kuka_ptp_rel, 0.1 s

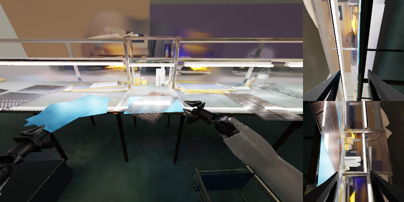R joints -26 -45 22 115 33 2 23, 653 -139 97, 78 62 3, -3 -2 100, 54. L joints -27 46 36 -108 -36 -5 9, 535 624 11, 100 7 5, 5 1 -100, 49. Torso joints -625. Base. Camera 147 60 382, 89 0 -45, 1 -100 0

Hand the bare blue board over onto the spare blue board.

R: GRIP(54.1)
L: PTP_REL {A1 -2.07, A2 -1.53, A3 1.96, A4 -1.54, A5 -0.05, A6 -0.78, A7 0.10}
L: GRIP(49.7)
